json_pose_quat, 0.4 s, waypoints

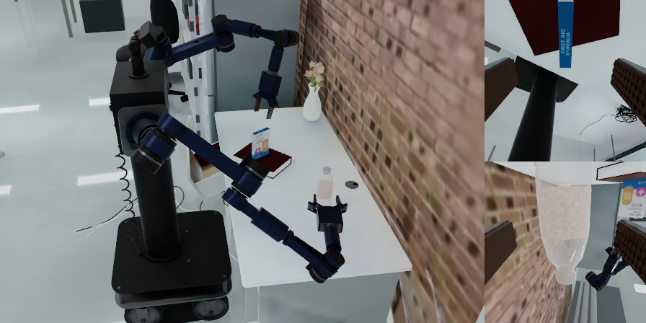R 594 -310 121, 21 97 -7, -98 21 1, 75. L 428 116 249, -23 -12 -97, 49 -87 0, 73. Camera 105 -1553 1169, 12 82 -56, 99 -14 0
{"right": {"position": [0.594, -0.310, 0.121], "rotation": [0.528, -0.455, 0.572, 0.432], "gripper": 0.075}, "left": {"position": [0.428, 0.116, 0.249], "rotation": [0.031, 0.959, 0.252, -0.127], "gripper": 0.073}}

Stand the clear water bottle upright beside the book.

{"right": {"position": [0.608, -0.250, 0.117], "rotation": [0.527, -0.457, 0.570, 0.434]}, "left": {"gripper": 0.075}}
